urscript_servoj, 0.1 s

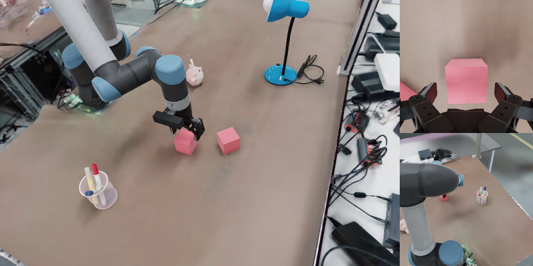R joints -207 -71 115 -133 -90 64, 523 -118 68, -1 1 -100, -100 2 1, 85. Camera 882 -603 762, -34 56 -76, 90 42 -11
servoj([-3.6172, -1.2412, 2.0063, -2.3285, -1.5675, 1.1158])
rq_move(1)

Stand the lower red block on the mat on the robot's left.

servoj([-3.5263, -1.1916, 1.7997, -2.1787, -1.5716, 1.5583])
rq_move(0)
